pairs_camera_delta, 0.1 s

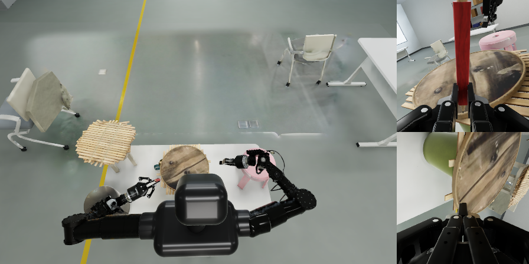R 135 181 1152, -73 14 67, -68 -27 -69, 0. L -234 278 1114, 85 -42 31, 48 86 -15, 13. Camera 1431, 2 -52 -85

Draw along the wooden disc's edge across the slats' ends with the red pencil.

R: position x=-4 y=-1 z=-4 rotation rx=+0.0 ry=+0.5 rz=-1.9 | L: position x=+4 y=+6 z=+6 rotation rx=-0.9 ry=+1.5 rz=-2.1 grip=-13
